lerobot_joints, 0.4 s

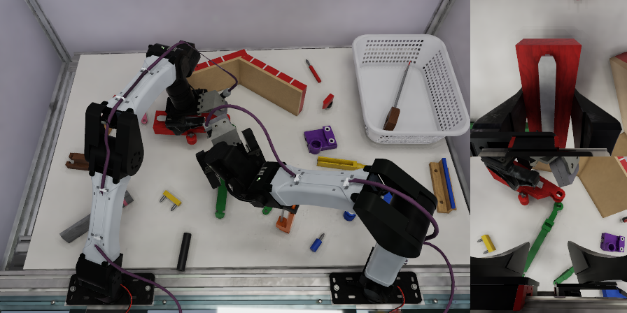R joints 60 98 59 -2 35 15, 292 23 94, 81 25 -53, 39 -90 17, 88. L joints -20 136 122 -75 8 73, 433 162 53, -2 -14 -99, 100 -5 -1, 58. Camera -177 -14 929, 50 3 -87, 0 -100 -3
{"right_j1.pos": 59.8, "right_j2.pos": 98.2, "right_j3.pos": 59.4, "right_j4.pos": -1.9, "right_j5.pos": 34.8, "right_j6.pos": 15.1, "right_grip.pos": 99, "left_j1.pos": -19.7, "left_j2.pos": 135.5, "left_j3.pos": 122.1, "left_j4.pos": -75.3, "left_j5.pos": 7.9, "left_j6.pos": 73.2, "left_grip.pos": 65}

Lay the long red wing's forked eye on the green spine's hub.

{"right_j1.pos": 59.8, "right_j2.pos": 98.2, "right_j3.pos": 59.4, "right_j4.pos": -2.0, "right_j5.pos": 34.8, "right_j6.pos": 15.1, "right_grip.pos": 99, "left_j1.pos": -20.5, "left_j2.pos": 136.0, "left_j3.pos": 119.4, "left_j4.pos": -71.8, "left_j5.pos": 8.9, "left_j6.pos": 73.4, "left_grip.pos": 20}
